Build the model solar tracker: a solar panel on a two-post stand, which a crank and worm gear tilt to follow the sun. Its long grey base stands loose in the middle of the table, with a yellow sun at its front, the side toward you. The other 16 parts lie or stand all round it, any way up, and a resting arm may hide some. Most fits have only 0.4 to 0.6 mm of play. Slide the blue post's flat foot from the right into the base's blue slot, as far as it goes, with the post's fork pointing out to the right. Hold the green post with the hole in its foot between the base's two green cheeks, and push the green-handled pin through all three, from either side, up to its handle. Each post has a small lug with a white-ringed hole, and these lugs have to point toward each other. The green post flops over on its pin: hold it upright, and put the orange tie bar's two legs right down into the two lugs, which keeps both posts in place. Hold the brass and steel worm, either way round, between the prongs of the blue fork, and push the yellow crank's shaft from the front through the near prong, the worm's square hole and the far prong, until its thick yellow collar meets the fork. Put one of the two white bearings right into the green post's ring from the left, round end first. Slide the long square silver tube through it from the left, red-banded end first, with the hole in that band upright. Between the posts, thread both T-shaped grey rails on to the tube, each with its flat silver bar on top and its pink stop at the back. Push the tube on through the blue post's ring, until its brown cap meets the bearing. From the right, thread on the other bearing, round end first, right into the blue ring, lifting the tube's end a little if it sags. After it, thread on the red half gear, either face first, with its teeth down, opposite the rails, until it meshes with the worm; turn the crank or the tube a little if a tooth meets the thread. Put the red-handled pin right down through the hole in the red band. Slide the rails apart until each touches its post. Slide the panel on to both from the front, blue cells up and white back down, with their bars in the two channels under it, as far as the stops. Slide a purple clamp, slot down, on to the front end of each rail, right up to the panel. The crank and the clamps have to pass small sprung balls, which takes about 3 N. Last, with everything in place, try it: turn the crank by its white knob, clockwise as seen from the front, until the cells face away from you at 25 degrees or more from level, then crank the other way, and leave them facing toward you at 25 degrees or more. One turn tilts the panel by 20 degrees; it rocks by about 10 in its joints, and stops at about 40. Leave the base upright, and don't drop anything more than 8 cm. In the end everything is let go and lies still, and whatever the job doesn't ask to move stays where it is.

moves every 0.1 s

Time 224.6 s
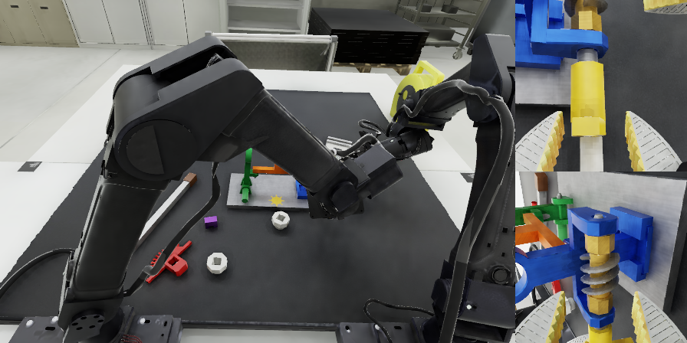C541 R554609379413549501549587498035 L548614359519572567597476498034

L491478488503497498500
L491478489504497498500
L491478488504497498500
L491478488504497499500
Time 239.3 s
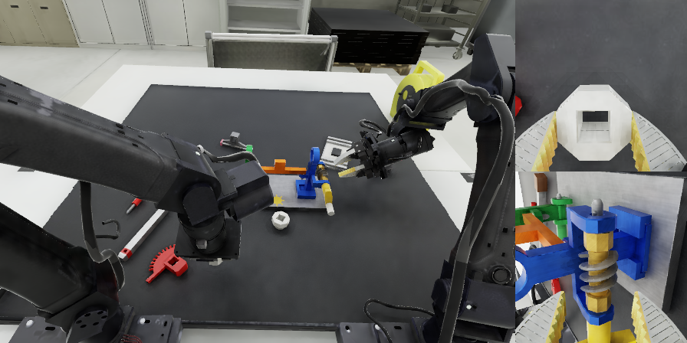C541 R554609380413550501549587498034 L486618324499597526600501499037

L502497501
hold
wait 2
R503498500496502501500 L503489501498498499490
R506496500492504502500 L507477502495495498490
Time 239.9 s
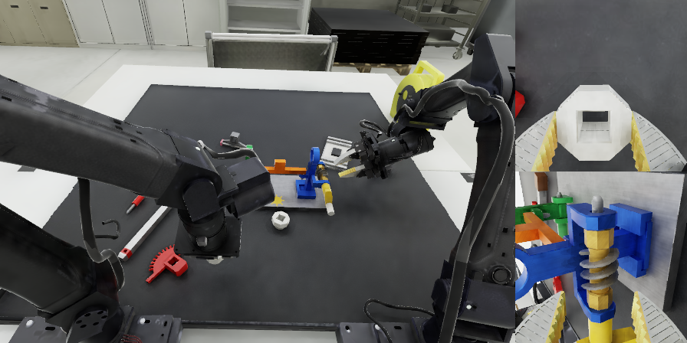C541 R555608379413549501549587495034 L486615324498597525600502500037

R507496501487507503494 L512471505491491494490
R506497502483510503494 L515472506488487492490
R503497501480511504484 L514477505485486491490
R501496501478511505487 L515482503483485491490
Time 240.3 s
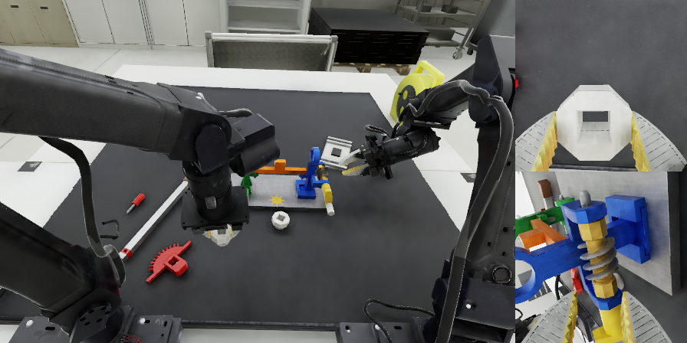C541 R556607379412547500546586479022 L489605327502599516599496511038

R500496502477512505486 L514486503482485490490
R500497503477512505492 L515487503482484489490
R500496502476512505489 L515487505482484488490
R500497502476512505493 L516487505482484488490
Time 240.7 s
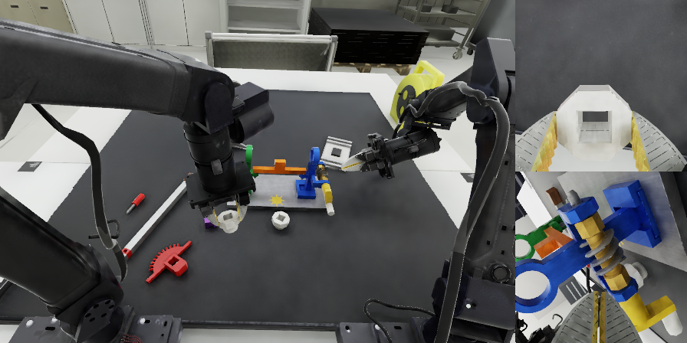C541 R557606379410543499539580454000 L493599330511599502595489530038

R500497503476512504500 L516488507482484488490
R499497503476511504500 L516488508482484487490
R498497503475511504500 L516488511482484487490
R498498503475511505500 L515487512483484486490
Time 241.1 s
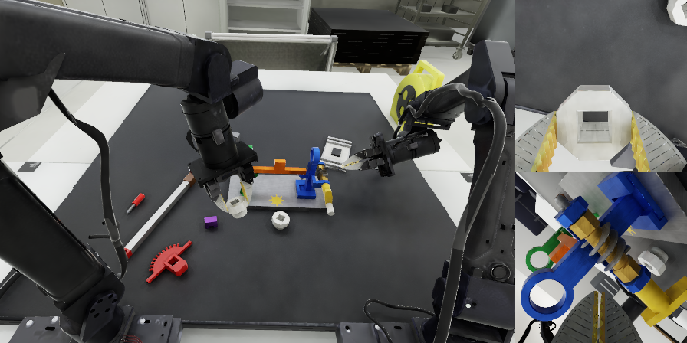C541 R556605379408540499529565430000 L497593335525596489585484551038

R497498502475511505500 L515488514483484486490
R496498503475511505500 L514488515483484485490
R496498503475511504500 L513488518483484485490
R495498503474510504500 L512488519483484485490
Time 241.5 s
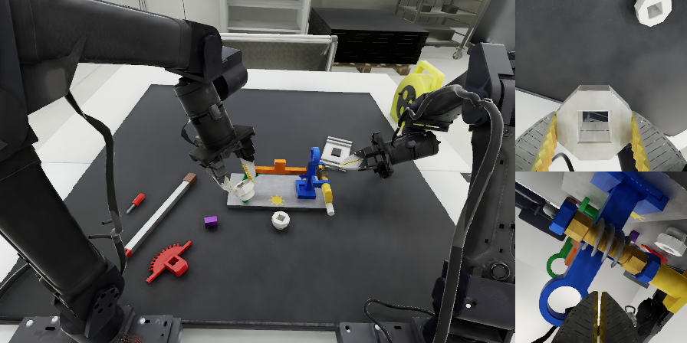C541 R556605379407536500518546413000 L499589342541590482571481568038

R494499502474510504500 L511488522484484484490
R493499502474509504500 L510488523484484483490
R491500501475509504500 L508489524485484483490
R491500501476508505500 L507489526485484482490
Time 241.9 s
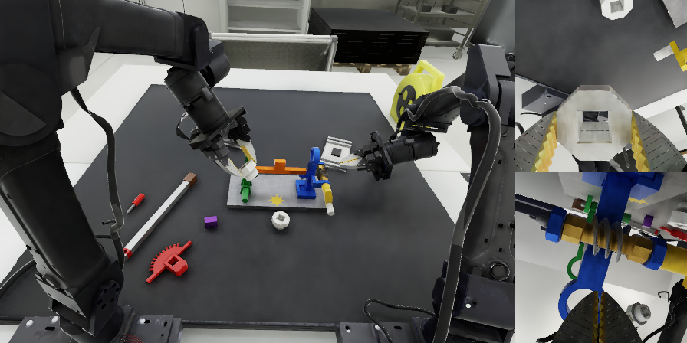C541 R555604380406533501509527404000 L500585350555581480557481580038

R487501501476508505500 L505490528485484482490
R483503500477507504500 L504491530485484481490
R477503498481504504500 L502492532486484481490
R473504495484503504500 L500493534487484480490
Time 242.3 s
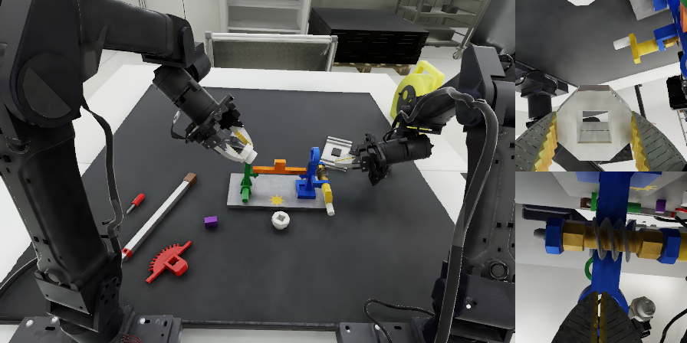C541 R552605382405530502500507400000 L499583361572568483537485592038

R472505494489501503500 L497495535488484480490
R473503493491501502500 L495497535487484479490
R475499494494500502500 L492501535487485479490
R476495493495500501500 L490505535488485478490
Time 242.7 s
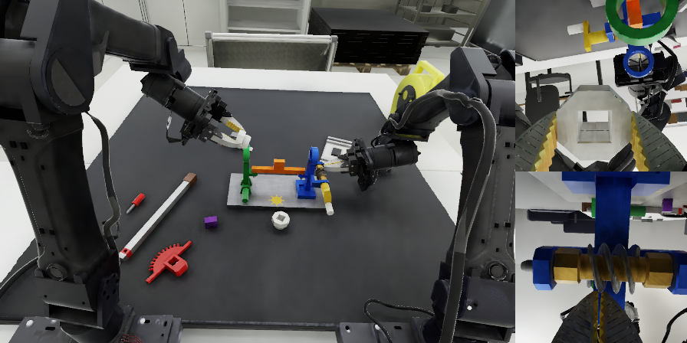C541 R547608382404528503497502400000 L495583373584553491517489598038

R476496493496499500500 L489511530489486479490
R474496493497497501500 L490517523488488480490
R477497492497496501500 L495517508487493485490
R487497492497498500500 L498522500488495488490
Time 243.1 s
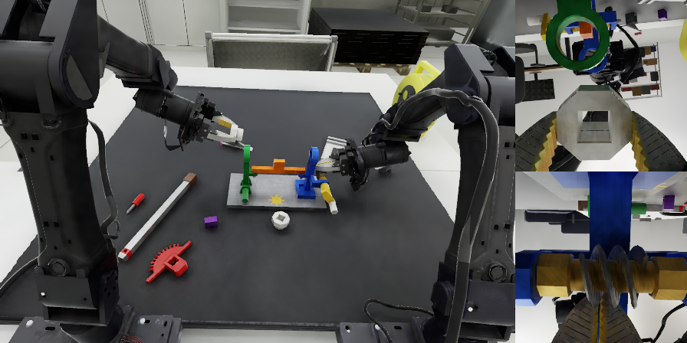C541 R541608382404528501499500400000 L492586382592540500504491600038

R494497494 L499522497491497490490
R495496494 L498524495491497491490
R495495494 L498523496491497492490
R495495495 L499521494492498493490
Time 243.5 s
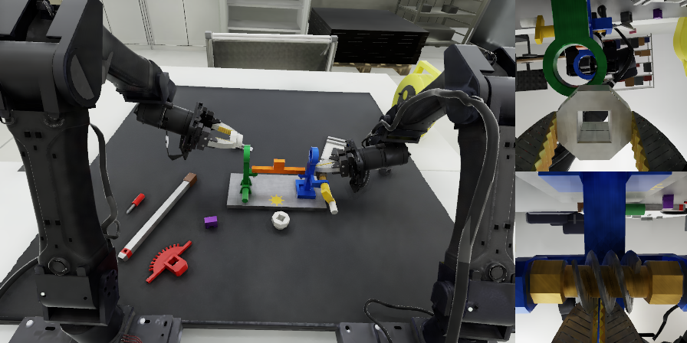C541 R541609381404528501498498400000 L491591383594535502501493600038

R495495496 L501518492492499494490
R496495498 L501518491493499495490
R497497498 L501518491493499495490
R498498499 L501518491493500495490
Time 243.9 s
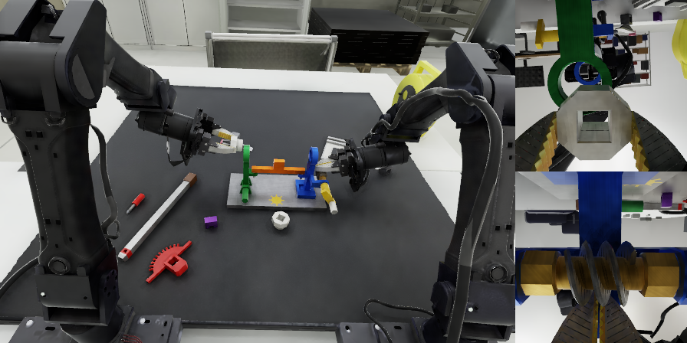C541 R541608381404528501498499400000 L492594382594534502500494600038

R498499499 L502517491493500495490
R498499499 L502515492494500496490
L501512492495500496490
L501510492495500496490
